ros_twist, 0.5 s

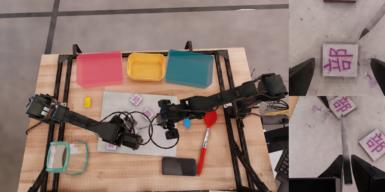R -54 -70 93, -9 55 -83, 99 17 1, 8. L -78 71 48, 26 -27 -93, -71 -71 1, 68. Camera -220 -9 972, 33 1 -94, -3 -100 -2

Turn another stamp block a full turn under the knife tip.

right_twist: {linear: {x: -0.006, y: 0.029, z: -0.022}, angular: {x: 0.00, y: 0.01, z: 0.00}}
right_gripper: {position: 0.000}
left_twist: {linear: {x: -0.002, y: 0.001, z: -0.048}, angular: {x: 0.00, y: 0.01, z: 0.01}}
left_gripper: {position: 0.063}
